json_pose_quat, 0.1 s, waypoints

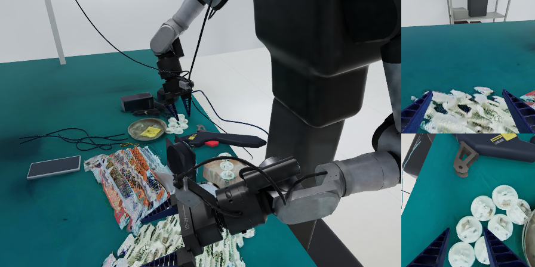R 190 -418 21, -17 47 -86, 94 34 0, 51. L 442 210 125, 95 -16 -28, -17 -99 1, 103. Camera 465 609 611, -27 -80 -53, -95 32 0
{"right": {"position": [0.190, -0.418, 0.021], "rotation": [0.214, -0.557, -0.789, -0.150], "gripper": 0.051}, "left": {"position": [0.442, 0.210, 0.125], "rotation": [0.055, 0.798, -0.062, 0.597], "gripper": 0.103}}

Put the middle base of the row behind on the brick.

{"right": {"position": [0.190, -0.418, 0.017], "rotation": [0.214, -0.556, -0.788, -0.151]}}
